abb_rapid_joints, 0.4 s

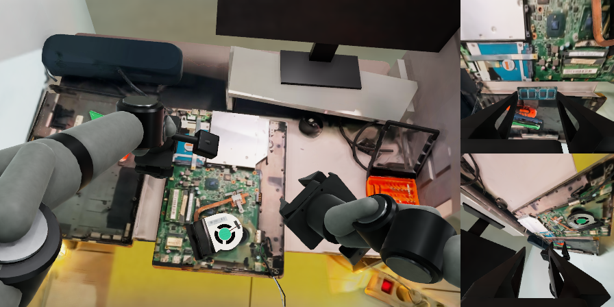R joints -62 71 -87 -127 -121 -26 -23, 389 -152 171, 62 20 -76, -61 74 -30, 41. L joints -71 2 -103 -43 27 16 -48, 518 72 56, 2 -1 -100, -98 18 -2, 68. Camera 171 19 783, 43 -10 -89, -8 -99 7
T_ROB_R: MoveAbsJ [-62.4,71.3,-86.8,-127.5,-121.5,-25.9,-22.7], vmax, fine, tool0;
T_ROB_R: g_MoveTo 41.4;
T_ROB_L: MoveAbsJ [-71.0,2.4,-103.3,-42.7,27.4,15.7,-47.9], vmax, fine, tool0;
T_ROB_L: g_MoveTo 68.4;

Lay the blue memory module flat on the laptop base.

T_ROB_R: g_MoveTo 41.9;
T_ROB_L: MoveAbsJ [-68.9,-4.5,-101.2,-36.9,25.8,18.2,-44.7], vmax, fine, tool0;
T_ROB_L: g_MoveTo 64.0;
